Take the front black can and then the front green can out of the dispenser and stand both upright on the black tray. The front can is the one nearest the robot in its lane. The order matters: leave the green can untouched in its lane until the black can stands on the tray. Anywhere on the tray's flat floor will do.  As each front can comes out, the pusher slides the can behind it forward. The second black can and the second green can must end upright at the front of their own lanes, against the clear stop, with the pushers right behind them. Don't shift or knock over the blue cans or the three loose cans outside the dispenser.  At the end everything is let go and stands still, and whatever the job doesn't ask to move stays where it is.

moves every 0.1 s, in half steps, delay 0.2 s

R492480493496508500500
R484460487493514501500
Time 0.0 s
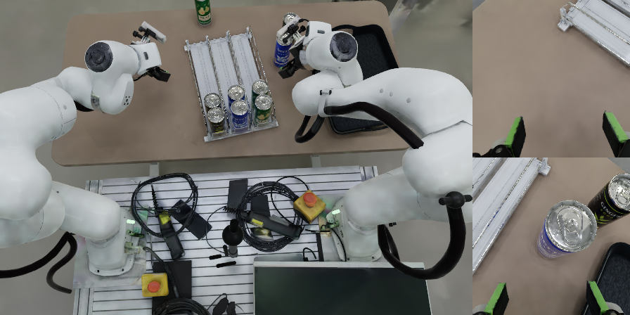C571 R543758423479585547574482565083e599648302 L432758418515587547586512450083e393647293

R472428476487522499500
R469418469484528500500
R463430468484528500495
R462450470487526499495
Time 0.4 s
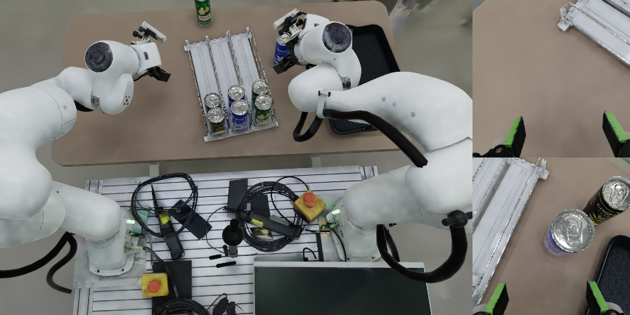C571 R538746418484589543583489554083e598648296 L432758418515587547586512450083e393647293

R461472467487524499494
R456470464487524499500
R451478460486522501500
R451488460486522501500
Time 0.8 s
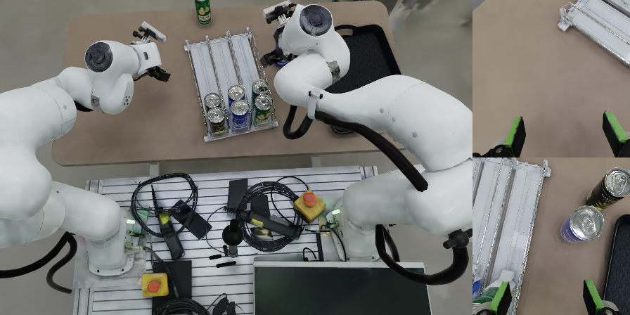C571 R530738412490593537591493541077e597649291 L432758418515587547586512450083e393647293

R449498460488522500500
R446500461488522500500
R447500459488520500500
R450500459488520500500
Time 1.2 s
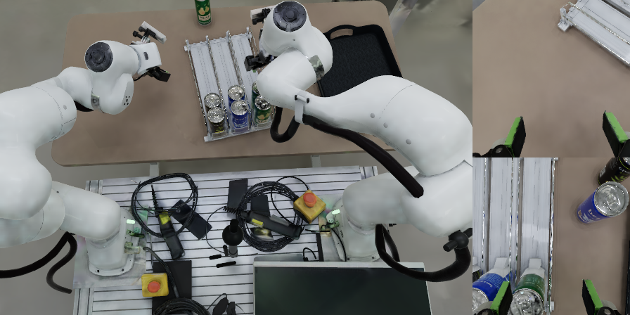C571 R520736403495596529597498526076e595649292 L432758418515587547586512450083e393647293

R447500459488520500494
R445502458488520500494
R447502459486520501494
R447500459487522502500
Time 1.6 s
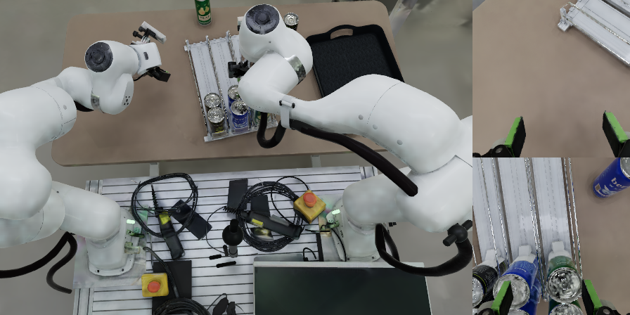C571 R509737394498598521599500511073e592648295 L432758418515587547586512450083e393647293

R449498460488520500500
R449500460488518500500
R458502465488516500500
R461500472491516500500
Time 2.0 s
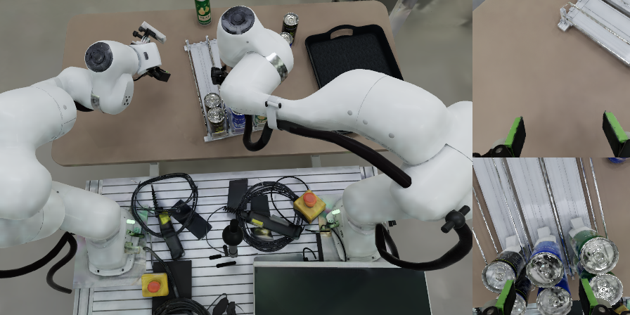C571 R498737385500599513600501496070e588648300 L432758418515587547586512450083e393647293

R465498472493514501500
R466498474495512502500
R475500479495510502495
R477500480494508499495
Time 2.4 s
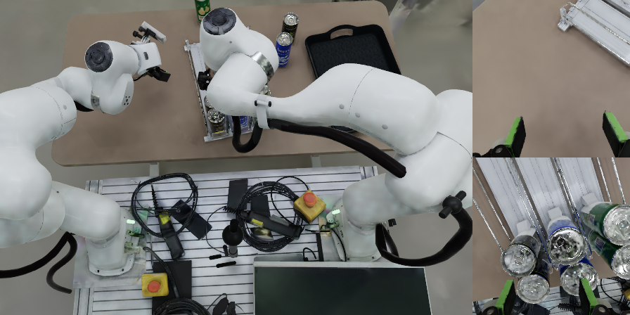C571 R489737378500600506599501484070e586648306 L432758418515587547586512450083e393647293

R485498490496506500500
R488498493497504501500
R489500491498506499500
R488502489
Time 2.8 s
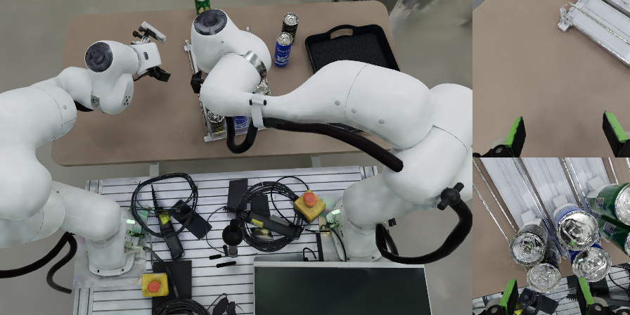C571 R486737376500600503598501479065e585649308 L432758418515587547586512450083e393647293

R489500491498504499500
R491498495
R489498494497502501500
R489500491497504501500
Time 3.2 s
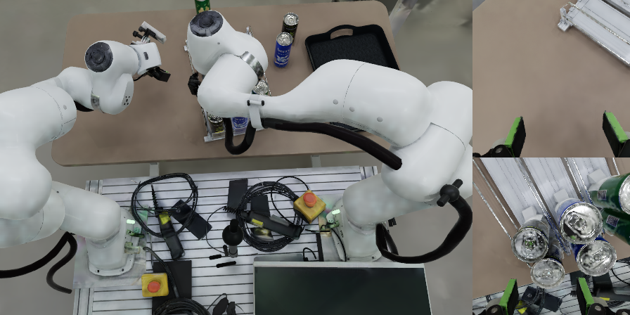C571 R484738374500600502597500476065e584649309 L432758418515587547586512450083e393647293

R489500491497506501500
R492500493
R496498498
hold
